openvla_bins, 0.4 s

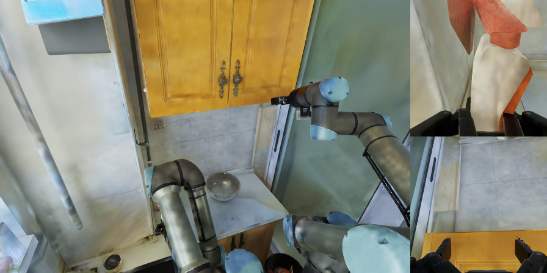R 346 -157 901, -16 -5 99, -98 9 -16, 88. L -207 448 1045, -39 -3 92, 91 -14 39, 33. Camera 1055, 0 -87 -49

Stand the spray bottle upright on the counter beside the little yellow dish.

128 128 128 128 128 128 254 119 136 119 128 128 128 1
